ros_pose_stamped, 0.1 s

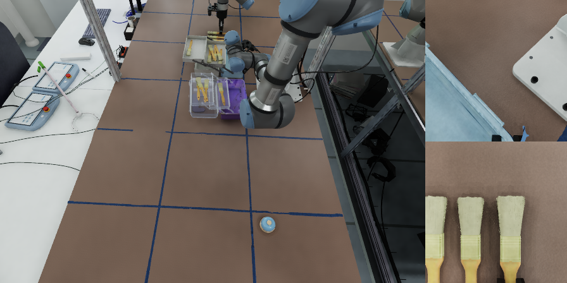R 350 -525 21, 0 0 -100, -1 -100 0, 14. L 208 -54 56, -32 -30 -90, -69 72 0, 16. Camera 380 1118 1009, 0 -56 -83, -100 -3 2
right_pose: {position: {x: 0.3498, y: -0.5250, z: 0.0214}, orientation: {x: -1.000, y: 0.003, z: -0.002, w: 0.001}}
right_gripper: {position: 0.0137}
left_pose: {position: {x: 0.2082, y: -0.0543, z: 0.0558}, orientation: {x: 0.362, y: -0.905, z: 0.084, w: 0.209}}
left_gripper: {position: 0.0160}

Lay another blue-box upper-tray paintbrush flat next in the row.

right_pose: {position: {x: 0.3496, y: -0.5250, z: 0.0182}, orientation: {x: -1.000, y: 0.003, z: -0.002, w: 0.001}}
right_gripper: {position: 0.0281}
left_pose: {position: {x: 0.2083, y: -0.0541, z: 0.0558}, orientation: {x: 0.361, y: -0.905, z: 0.085, w: 0.209}}
left_gripper: {position: 0.0000}
